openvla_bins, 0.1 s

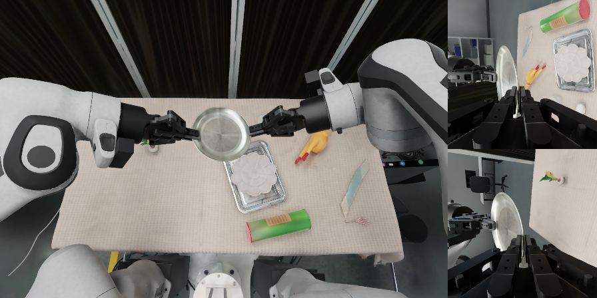R 76 -44 561, -90 22 37, 42 29 86, 5. L -74 -32 538, 84 13 53, -54 35 76, 4. Camera 893, 1 -39 -92

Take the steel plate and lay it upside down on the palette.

128 128 128 113 129 126 0 128 128 128 113 129 126 1
